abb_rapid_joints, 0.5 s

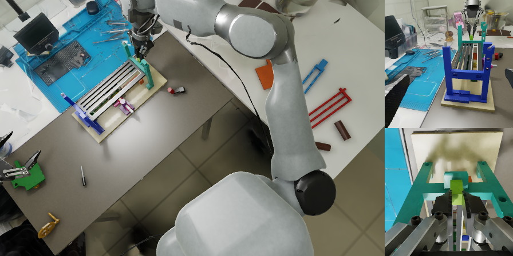R joints -125 -76 70 55 -118 7 72, 618 -91 129, -5 25 -97, -98 -20 0, 14. L joints 125 17 -65 -73 -99 -23 71, 526 329 212, 41 -89 -17, -91 -42 0, 100. Camera 98 34 1074, 22 -14 -96, -55 -84 0
T_ROB_R: MoveAbsJ [-125.3,-75.6,69.9,54.7,-117.9,7.5,71.5], vmax, fine, tool0;
T_ROB_R: g_MoveTo 13.8;
T_ROB_L: MoveAbsJ [125.0,16.7,-65.2,-73.1,-99.3,-23.3,71.1], vmax, fine, tool0;
T_ROB_L: g_MoveTo 99.5;

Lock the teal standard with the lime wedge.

T_ROB_R: MoveAbsJ [-125.8,-75.6,70.2,54.8,-117.8,7.5,71.2], vmax, fine, tool0;
T_ROB_R: g_MoveTo 0.0;
T_ROB_L: g_MoveTo 100.4;
